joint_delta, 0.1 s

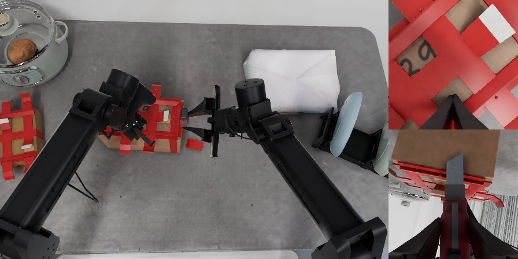R joints 21 105 84 -26 -48 127, 395 -20 201, 16 85 -51, -98 7 -19, 28. L joints -23 114 108 -67 6 21, 401 109 150, 17 -20 -96, -71 -71 2, 0. Camera 147 2 880, 32 -5 -95, -2 -100 5

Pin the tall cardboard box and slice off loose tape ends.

R492462470493499496472 L500514478477482498500
